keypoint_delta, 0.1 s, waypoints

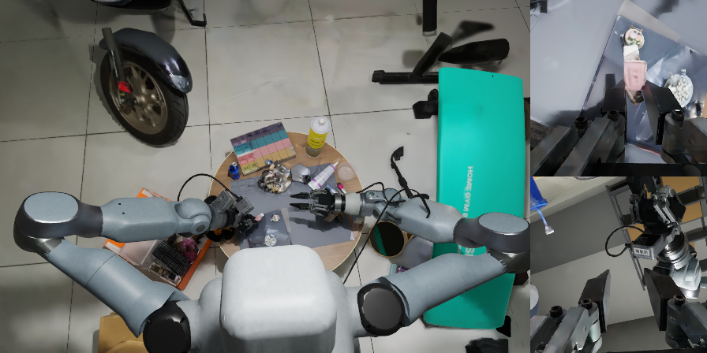R 85 1083 314, -100 2 7, -7 -30 -95, 30. L -36 1187 272, 56 82 14, 58 -26 -78, 15. Camera 1258, 0 94 34, 100 0 0

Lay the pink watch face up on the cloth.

R514500499500502505500499497 L520509484451530509452521493
